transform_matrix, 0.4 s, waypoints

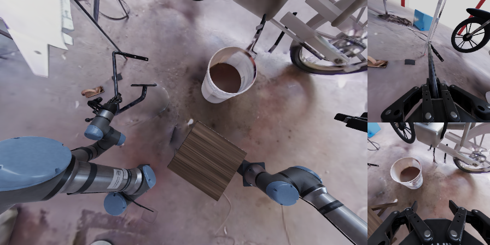R 378 -483 607, 46 -1 -89, -1 -100 0, 88. L 597 506 240, 82 -5 -57, 19 -91 36, 24. Camera 364 79 941, 4 -2 -100, -4 -100 2
right matrix: 0.887 -0.012 0.462 0.378 -0.009 -1.000 -0.010 -0.483 0.462 0.004 -0.887 0.607; gripper: 0.088
left matrix: 0.544 0.192 0.817 0.597 0.402 -0.914 -0.053 0.506 0.737 0.357 -0.574 0.240; gripper: 0.024

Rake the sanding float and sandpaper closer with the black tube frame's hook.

left matrix: 0.533 0.021 0.846 0.651 -0.003 -1.000 0.027 0.370 0.846 -0.017 -0.533 0.238; gripper: 0.000
